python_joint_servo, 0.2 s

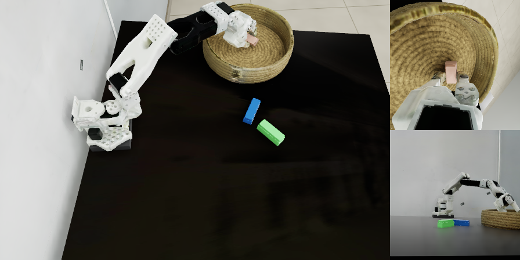R joints -35 57 -49 46 13, 305 213 31, 48 33 -81, 56 60 57, 17. Camera 134 -310 553, 3 47 -88, 100 -7 0
arm.servo_j([-0.607, 1.002, -0.848, 0.800, 0.222])
arm.gripper.move(0.017)

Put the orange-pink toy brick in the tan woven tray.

arm.servo_j([-0.612, 1.005, -0.874, 0.822, 0.220])
arm.gripper.move(0.000)
